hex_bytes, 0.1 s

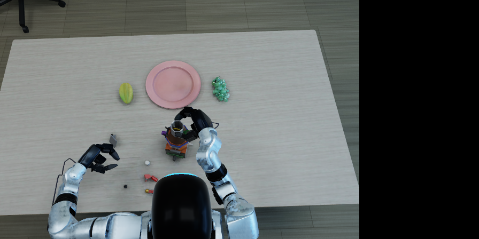R -19 871 333, -97 25 -2, -3 -1 100, 46, tips -53 55 120, -53 109 128, -62 41 42. L -238 943 229, 87 47 -17, 18 2 98, 12, tips 5 78 130, 4 94 126, 45 43 58. Camera 1082, -1 92 38, 100 1 0

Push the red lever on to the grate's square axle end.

7FF80276780580680475E800800800800800800800800800800800800800800800D14800800800800800800800800800
